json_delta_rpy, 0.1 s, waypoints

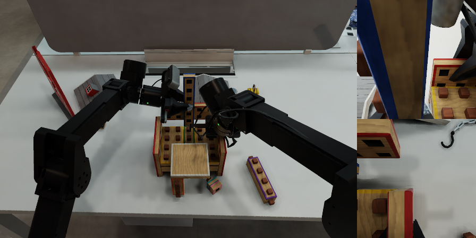R 457 -89 104, 50 1 -87, 1 -100 0, 15. L 527 -4 142, 1 -96 -27, -100 -2 0, 27. Camera -1 -1 701, 64 4 -77, 2 -100 -3

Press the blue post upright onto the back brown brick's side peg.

{"right": {"rotation": {"roll": 0.8, "pitch": 0.2, "yaw": 0.0}, "grip": 0.01}, "left": {"position": {"x": -3.5, "y": 0.5, "z": -0.1}, "rotation": {"roll": -0.2, "pitch": 0.1, "yaw": -0.5}, "grip": 0.00}}
